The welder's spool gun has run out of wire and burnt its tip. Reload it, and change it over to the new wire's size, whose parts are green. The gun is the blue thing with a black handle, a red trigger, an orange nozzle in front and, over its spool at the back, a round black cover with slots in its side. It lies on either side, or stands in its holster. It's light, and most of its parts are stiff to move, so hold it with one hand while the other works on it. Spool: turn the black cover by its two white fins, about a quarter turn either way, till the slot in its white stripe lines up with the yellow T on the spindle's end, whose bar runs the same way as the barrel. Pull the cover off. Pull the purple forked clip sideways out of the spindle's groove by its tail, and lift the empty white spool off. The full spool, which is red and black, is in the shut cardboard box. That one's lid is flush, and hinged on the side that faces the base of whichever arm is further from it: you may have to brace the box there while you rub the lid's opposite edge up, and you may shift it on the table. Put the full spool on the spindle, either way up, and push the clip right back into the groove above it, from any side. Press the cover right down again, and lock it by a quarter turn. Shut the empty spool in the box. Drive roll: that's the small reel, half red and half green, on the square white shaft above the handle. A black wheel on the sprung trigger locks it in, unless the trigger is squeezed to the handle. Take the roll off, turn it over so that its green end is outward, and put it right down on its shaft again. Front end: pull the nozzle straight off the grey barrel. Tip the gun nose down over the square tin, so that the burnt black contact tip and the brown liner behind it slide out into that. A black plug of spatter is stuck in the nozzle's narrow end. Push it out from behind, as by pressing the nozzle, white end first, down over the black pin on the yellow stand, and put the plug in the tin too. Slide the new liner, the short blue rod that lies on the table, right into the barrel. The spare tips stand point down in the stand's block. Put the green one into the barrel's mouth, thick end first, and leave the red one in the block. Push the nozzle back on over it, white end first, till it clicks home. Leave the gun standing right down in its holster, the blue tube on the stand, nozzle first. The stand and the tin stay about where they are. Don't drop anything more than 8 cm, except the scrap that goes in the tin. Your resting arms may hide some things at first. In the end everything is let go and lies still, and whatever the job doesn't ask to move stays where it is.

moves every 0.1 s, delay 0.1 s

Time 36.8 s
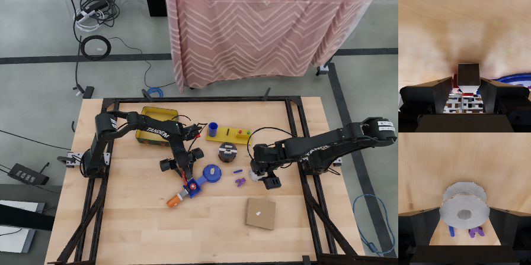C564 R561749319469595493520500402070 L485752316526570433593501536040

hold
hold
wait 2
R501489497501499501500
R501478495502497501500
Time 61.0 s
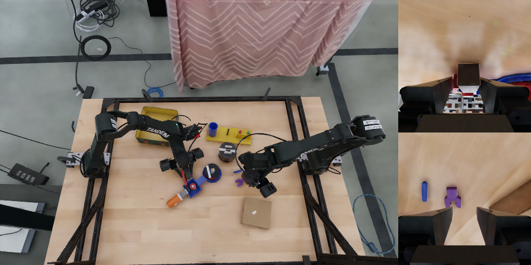C564 R548745309466592481548499412032 L485752316526570433593501536040

R496508507
R499503503
hold
hold
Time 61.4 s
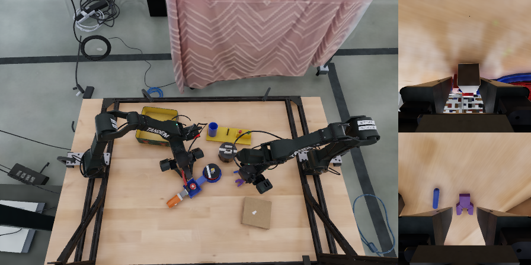C564 R546748312466592481548500412033 L485752316526570433593501536040

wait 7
R500506499
R500512499
R501514500
R500513500
R500507500500500501467
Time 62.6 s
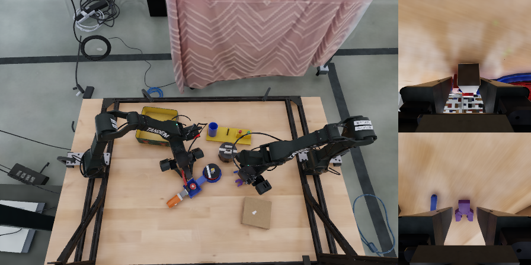C564 R546752312466592481548500412033 L485752316526570433593501536040

R501502500500500501467
R501500500500500500480
R500500500500500500486
R500500500500500500486
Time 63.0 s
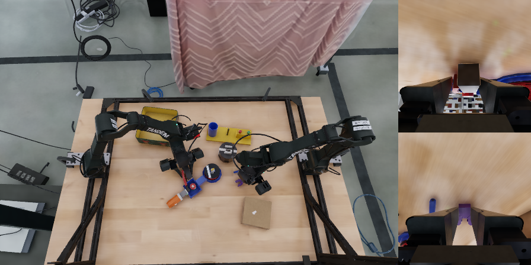C564 R546753311465592481548500412015 L485752316526570433593501536040

R500501500500500500486
R499490501
R499479501500501500490
R483465509500509501490
R468459515499517501490
R458471521499523502490
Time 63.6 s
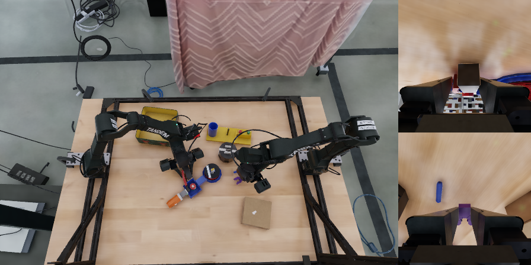C564 R542743313464592483542499409015 L485752316526570433593501536040

R457488522499524502490
R468502516500517501490
R479508511500511501490
R491508504500504500490
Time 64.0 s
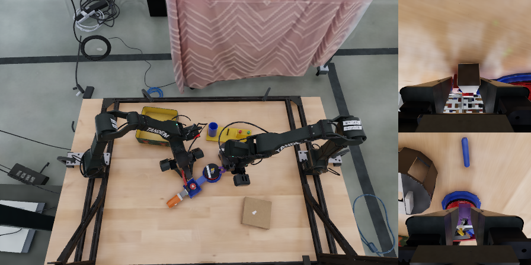C564 R527739320459591494515500401015 L485752316526570433593501536040

R497503502
hold
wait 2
R498502500
R495504500
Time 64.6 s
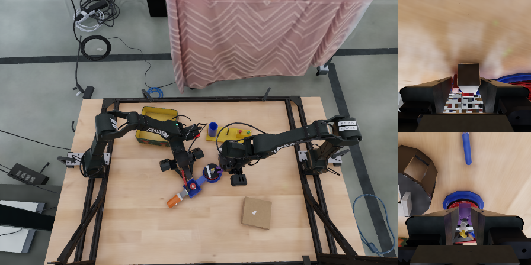C564 R526741320459591494513499401015 L485752316526570433593501536040

R491503501
R489501500
R488500499
R487499500
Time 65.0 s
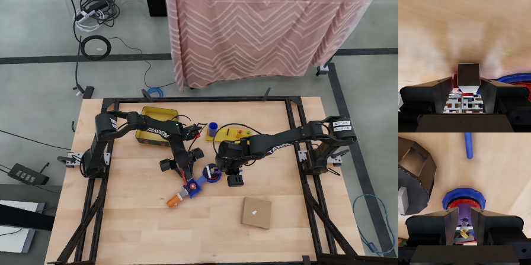C564 R522742320459591494513500401015 L485752316526570433593501536040

R487499499
R487499499
R493500499
R498500500
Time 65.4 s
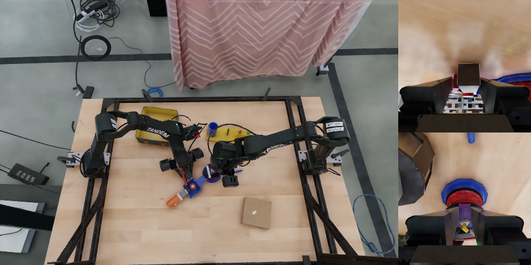C564 R518742320459591495513500401015 L485752316526570433593501536040

hold
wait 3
R500499500500500500515
R499500500500500500515
R499500500500500500513
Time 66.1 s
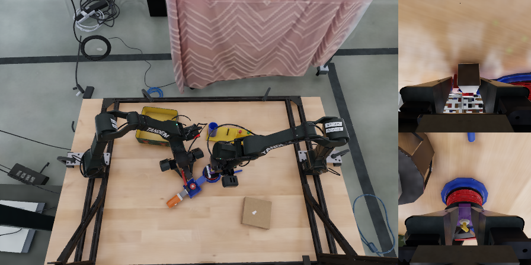C564 R518742320459591495513500401021 L485752316526570433593501536040

hold
R502489503500501500505
R503480505500502499505
R513471522500508498513
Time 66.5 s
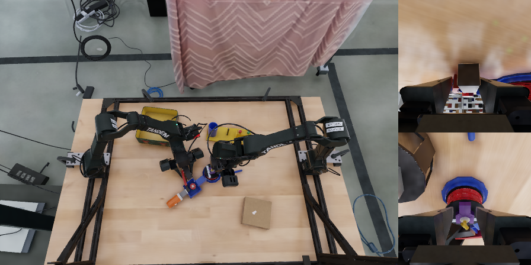C564 R518740320459591495512500401031 L485752316526570433593501536040

R522468537500513496511
R525480544500516496517
R525494542500516496512
R519507530500511496507
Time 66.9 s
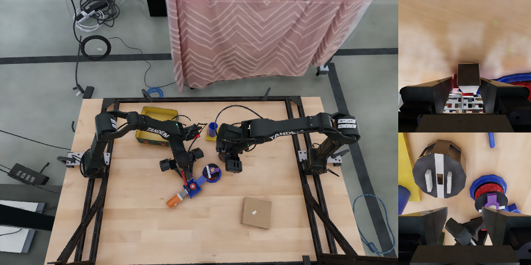C564 R525730334463593502494500400050 L485752316526570433593501536040

R512510519500507497500
R505507508
R502503502
hold
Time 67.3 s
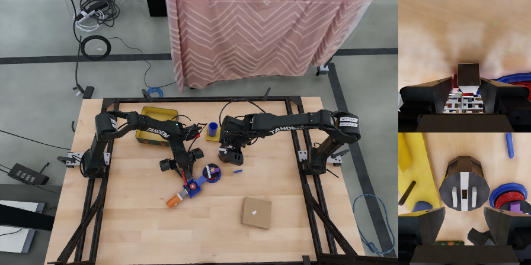C564 R529733341467594505485500401053 L485752316526570433593501536040

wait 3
R500507501
R500512501
R499516499
R500516500
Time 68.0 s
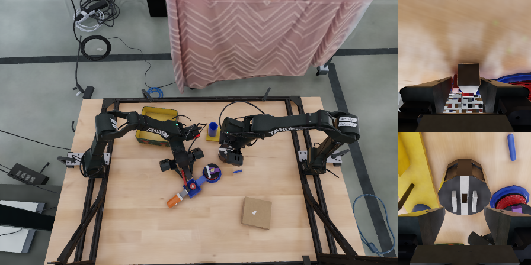C564 R529736341467594505485500401053 L485752316526570433593501536040

R500509500500499501460
R500502500500499501460
R500500500500500500460
R500499500500500500467
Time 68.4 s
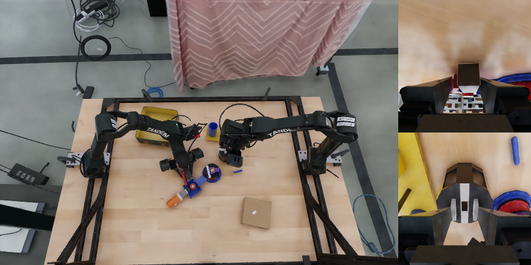C564 R529739341466594505486500401033 L485752316526570433593501536040

R499499500500500500467
R499500500500500500467
R500489499
R501479499
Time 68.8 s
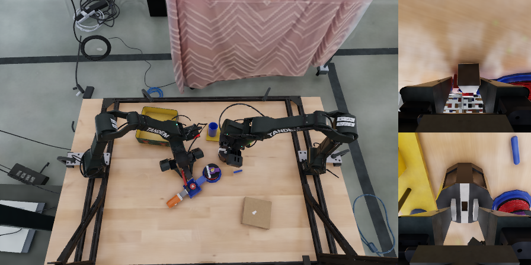C564 R529738341466594505486500401034 L485752316526570433593501536040

R494464493500493500490
R488456486500485500490
R478459472501471500490
R470467462501461500490
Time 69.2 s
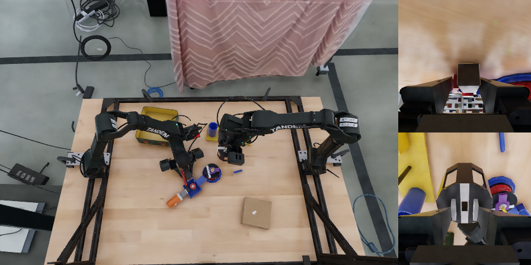C564 R526724337466594500500500400034 L485752316526570433593501536040

R468485459501459500490
R470496462501462500490
R479506473501473499490
R486508482500482500490
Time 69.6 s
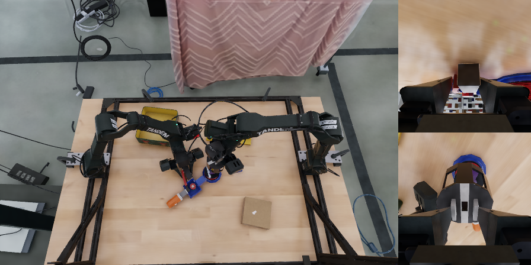C564 R514719322470594483551500414034 L485752316526570433593501536040

R494506492500492500490
R498502498
hold
hold
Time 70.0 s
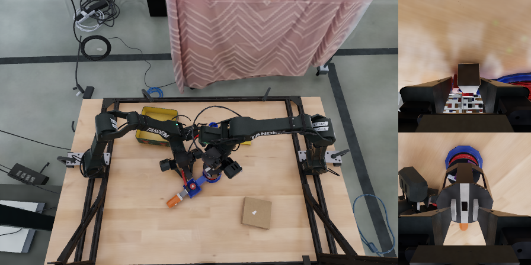C564 R512721318473594479561500420034 L485752316526570433593501536040

hold
R500507500499500500490
R500513501498499501490
R499521501
R499525500
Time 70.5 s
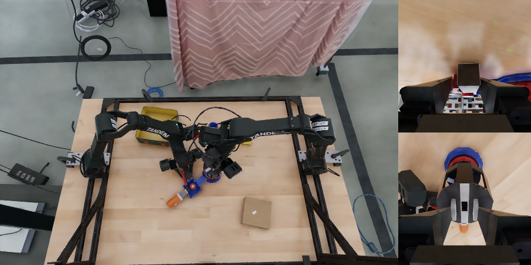C564 R512724319472593478561499420034 L485752316526570433593501536040

R499525500
R499525500
R499520500
R500515500
